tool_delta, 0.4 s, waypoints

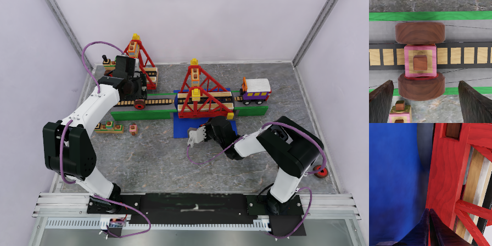R 91 810 469, -43 50 75, -9 -85 51, 0. L -223 700 535, 1 77 64, 100 -1 0, 56. Camera 850, -3 87 49, 100 3 0

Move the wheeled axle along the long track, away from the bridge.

L486494540503500500499
